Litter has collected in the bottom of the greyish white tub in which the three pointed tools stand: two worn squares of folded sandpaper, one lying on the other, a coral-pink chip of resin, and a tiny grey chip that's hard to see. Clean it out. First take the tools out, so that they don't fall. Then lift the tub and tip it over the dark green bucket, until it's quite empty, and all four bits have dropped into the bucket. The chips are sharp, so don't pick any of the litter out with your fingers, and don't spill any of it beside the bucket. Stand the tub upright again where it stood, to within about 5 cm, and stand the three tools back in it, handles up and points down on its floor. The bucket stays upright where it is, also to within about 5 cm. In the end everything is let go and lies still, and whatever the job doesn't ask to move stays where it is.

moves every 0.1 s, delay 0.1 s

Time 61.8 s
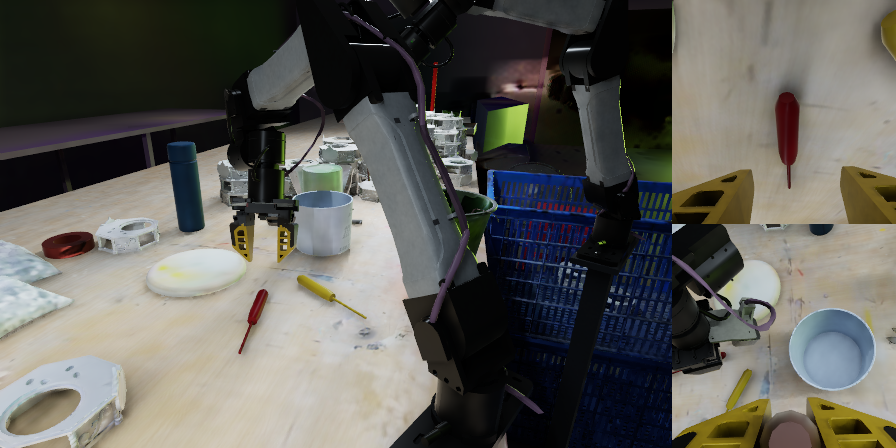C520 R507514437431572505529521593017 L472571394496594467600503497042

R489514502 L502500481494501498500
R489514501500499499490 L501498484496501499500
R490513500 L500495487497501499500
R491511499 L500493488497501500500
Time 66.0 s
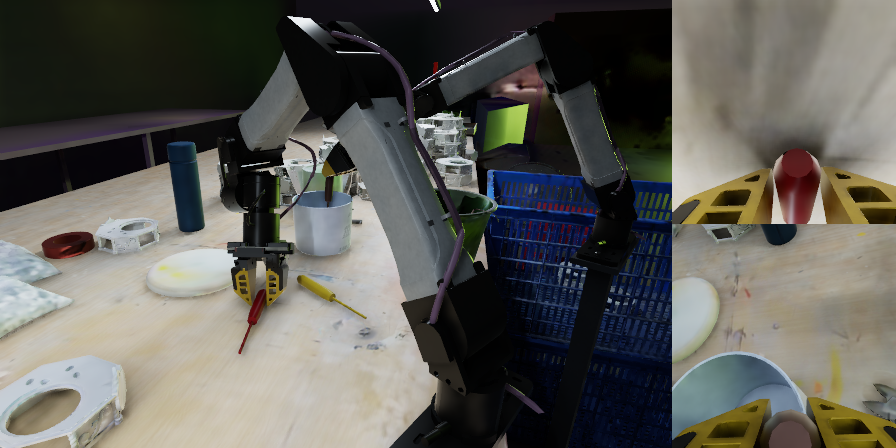C520 R491552462421561505525525593017 L470586388498593462600501496023

R503495500 L500499500500500500486
R504495500 L500499500500500500492
R504496500 L500499500500500500492
R504496500 L501491499499500499492
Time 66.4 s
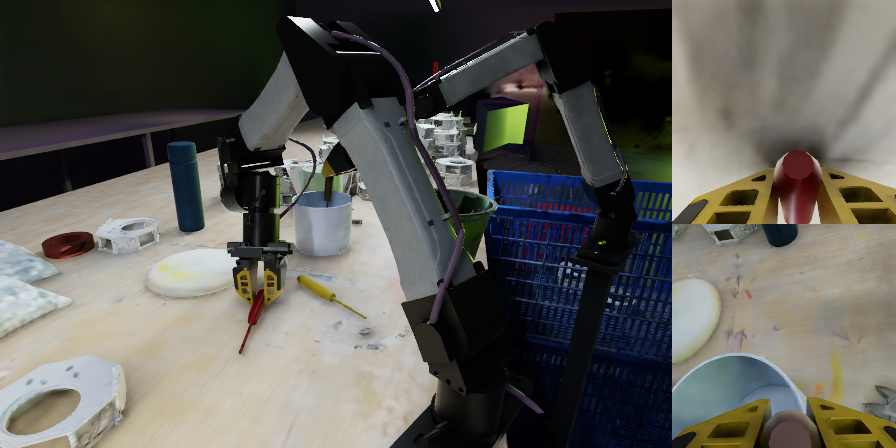C520 R491552462421561505525525594017 L470586388497593462600501496017

R504496500 L502483498
R504496500 L506470500499500497490
R503496500 L508460503501500496490
R503496501500500500514 L511453512508500495490
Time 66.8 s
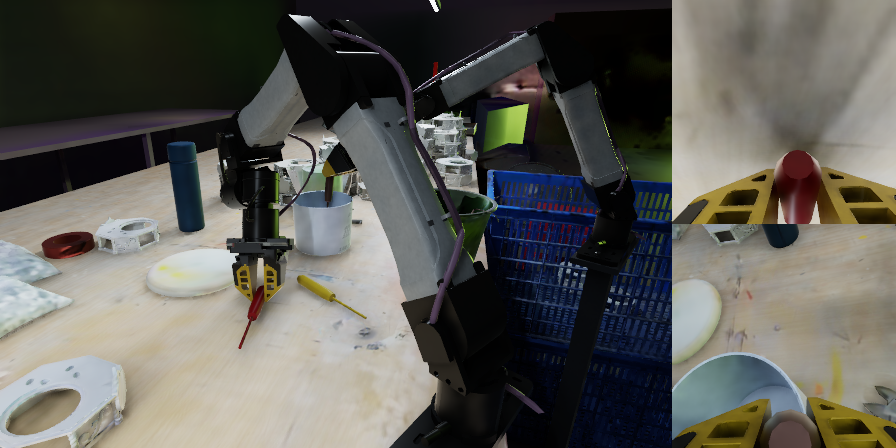C520 R492552462420560505524525594017 L470583388498592461600500496017

R502497501 L515451519516500493490
R501497500500500500496 L516451524523500492490
R501498499500500500488 L516451529527500491490
R500501498 L514452530530500491490
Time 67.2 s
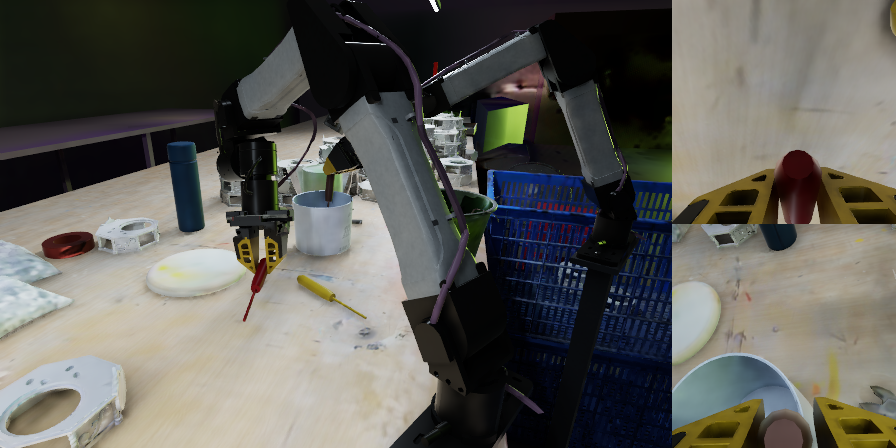C520 R492551463420560505524525594020 L472573393503596472600496496017

R500502498 L513453531531500490490
R500502499500500499505 L514452532532500490490
R500502499500500499505 L513449534533500491490
R500502499500500500523 L514448535533500491490
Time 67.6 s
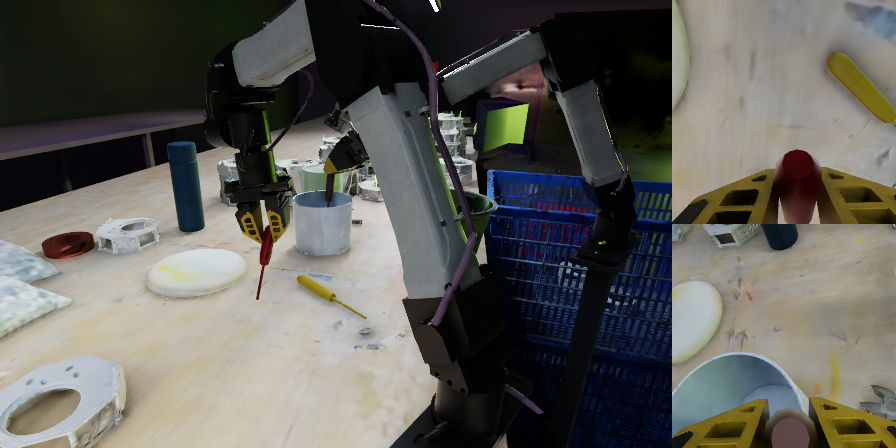C520 R492551463420560504524525594021 L475561401512599500599488495017

R499500499500500500521 L514446536534500492490
R499500499500500500511 L513446537534500492490
L512446538535500493490
R505496499 L508453531529500496490
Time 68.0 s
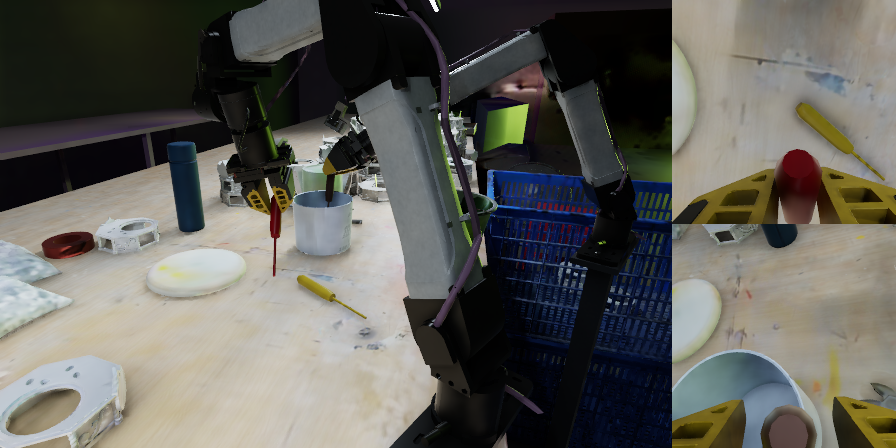C520 R492552463420560504524525594042 L477552408520596522598481494017

R512492499 L504459523523500499490
R523485498 L503467516516500500490
R531478497500500500500 L502473513513500501490
R535474498 L502475511511500502490
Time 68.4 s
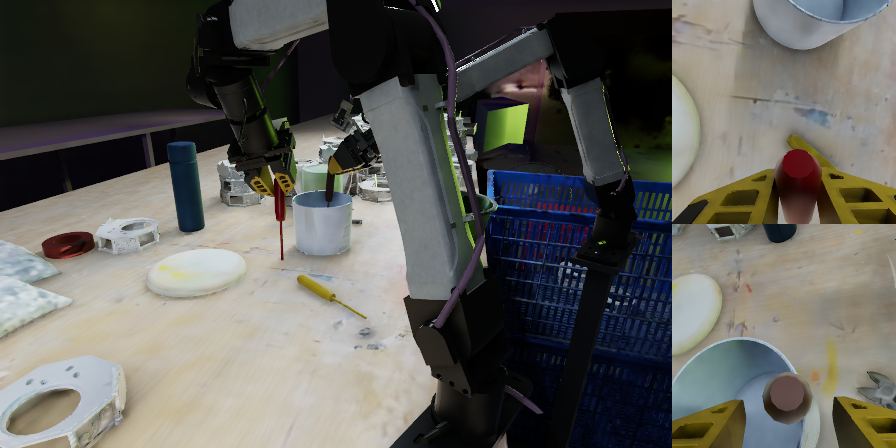C520 R497550462421561504525525594042 L478547413522591535597479492017

R536474499500500499500 L502477510510500502490
R536479500 L502477509510500502490
R537483501500500497500 L502477509510500502490
R538486500499500496500 L502479508509500502490
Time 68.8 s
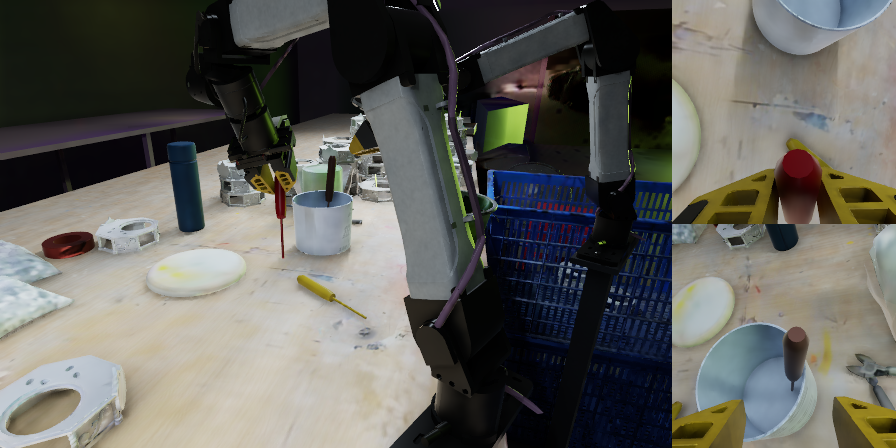C520 R508539461420559505524525594042 L478545414522590537597479491017

R537487500499499496500 L501485506506500501490
R526493500499499496500 L500493504503500500490
R523496499499499496500 L499501502
R520500498498499496500 L500504500
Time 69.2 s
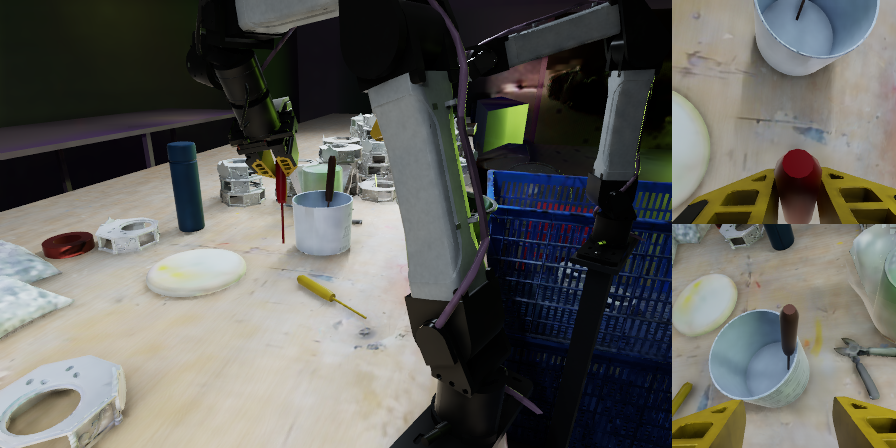C520 R517532461420559506525524594042 L479540416521588543598482489017

R521500498498499496500 L499505500
R518497500499499497500 L499505500
R513498500 L499504500
R509500500 L500504500
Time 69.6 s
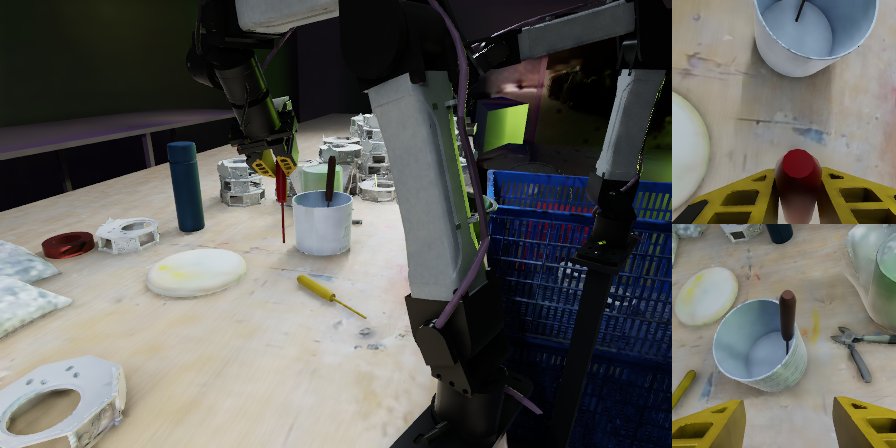C520 R523529460421561506525524594042 L479539416521587544598482489017

R508501500499500499500 L500504500
R507500501 L500504500
R507497502 L500504500
R506495502499500501500 L499504500
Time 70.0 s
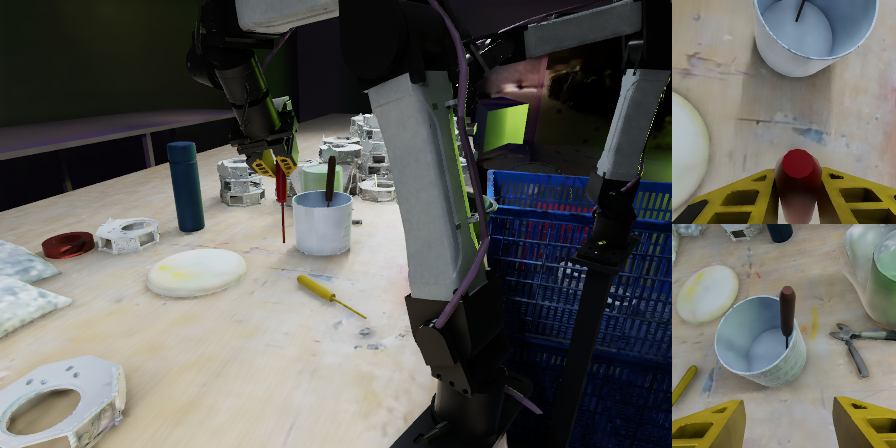C520 R525529460421561506525524594042 L479539416521587544598482490017

R505496502 L500504500
R504497501 L500503499
R502501501
R502503501
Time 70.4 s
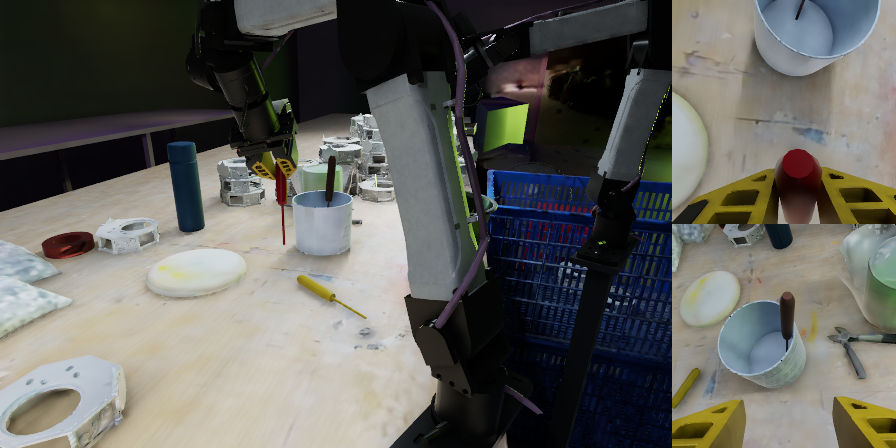C520 R526526460420560506525524594042 L479540416522588543598481490017

R501504501
R501504501
R501503500
R500503500
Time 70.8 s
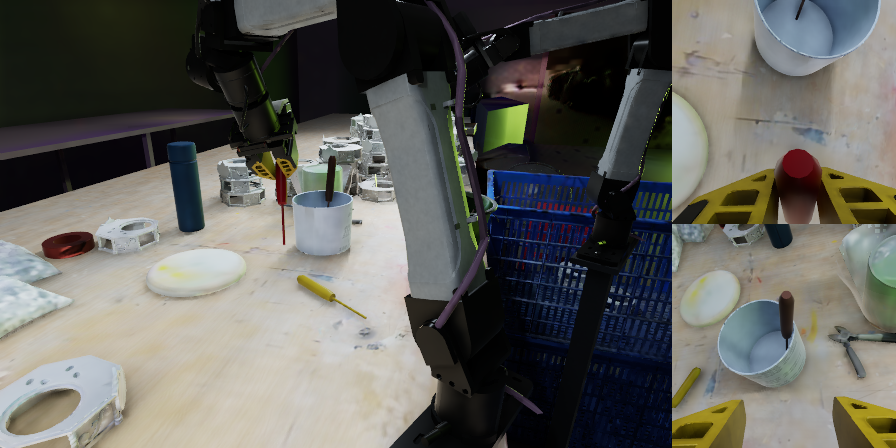C520 R526526461420560506525525594042 L479540416522588543598481490017

R500503499
R500502500
R500502500
hold
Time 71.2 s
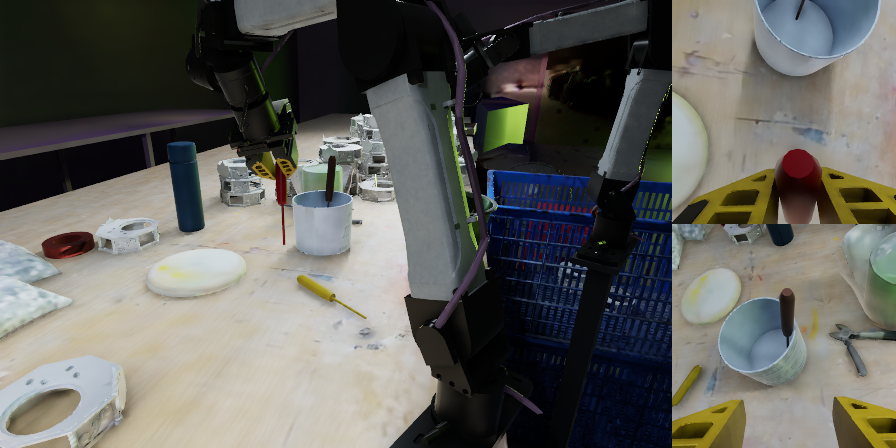C520 R526527461420560505525525594042 L479540416522588543598481490017

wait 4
L501494505501499499490
L503488511
L505478522507499497490
L506470531513499495490
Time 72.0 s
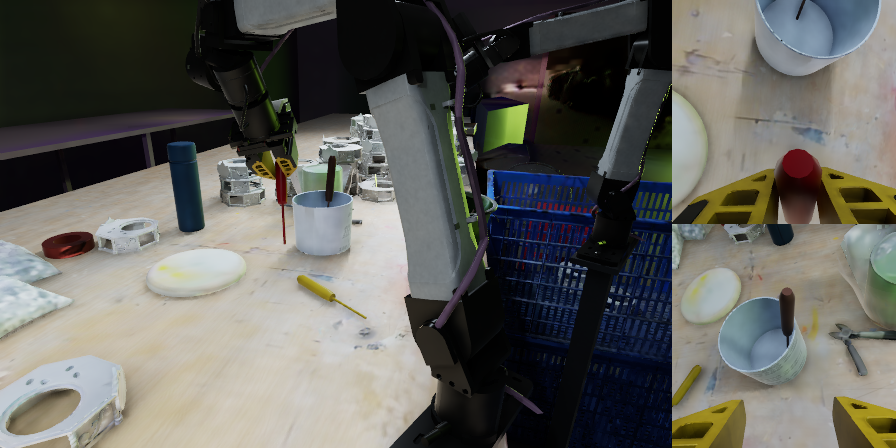C520 R527527460420560505525525594042 L478538417520587544598482491017

L510467537518500492490
L511465541522500491490
L510464545524501491490
L510462547525501492490
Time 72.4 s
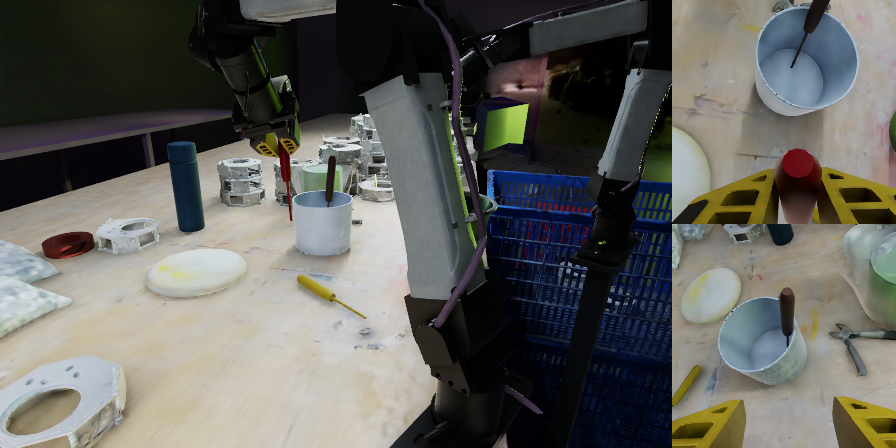C520 R527527460420560505525525594042 L480531425523580555597479490017

L510461550527501493490
L510462552528501494490
L510468553528501494490
L511473553528502495490
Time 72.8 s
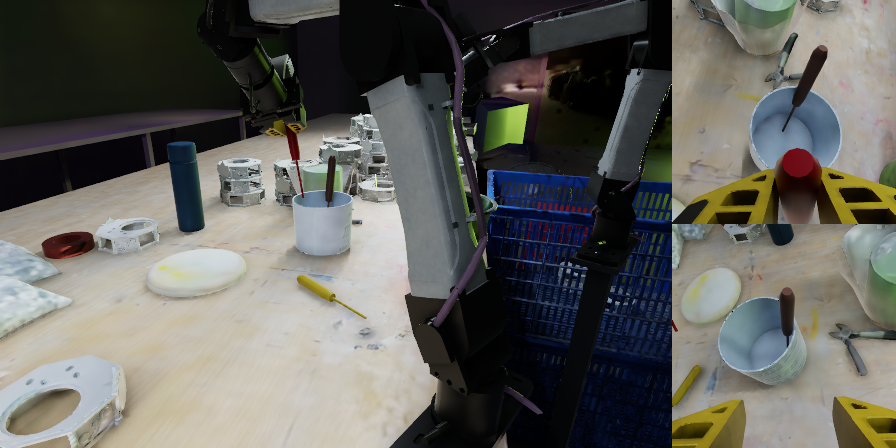C520 R527527460420560505525525594042 L482524438527565571596475486017

L509479545527502497490
L506483538526502499490
L503490529524502500490
L502492525523503502490
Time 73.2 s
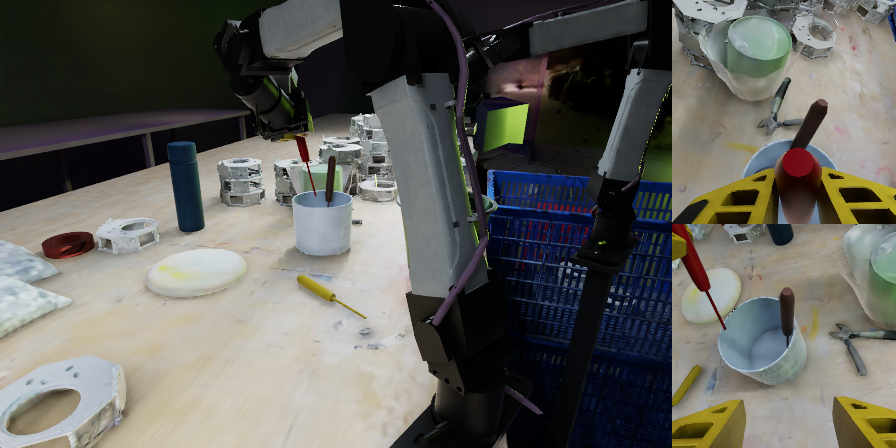C520 R527527460420560505525525594042 L484529450530550581594471483017

L502498521519503503490
L502504518515503504490
L501514515511504504490
L499524513507504503490
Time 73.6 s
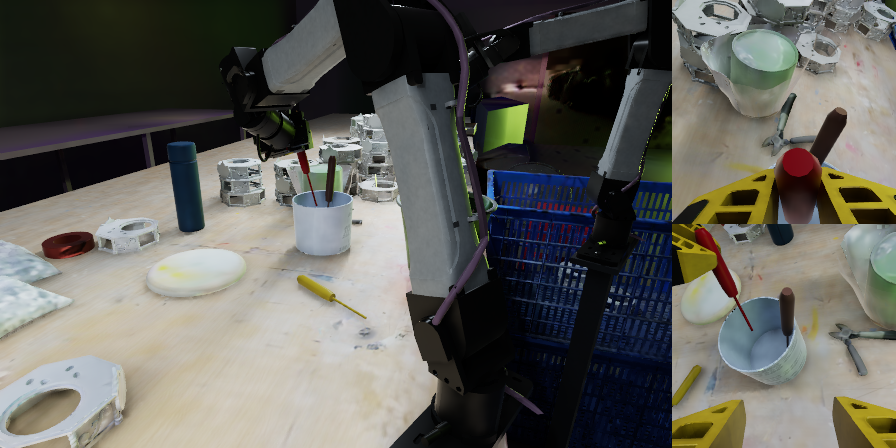C520 R527527460420560505525525594042 L483534453529542586595474481017

L497534513505504502490
L496539511504503501490
L497533508503503501490
L498524506502503500490
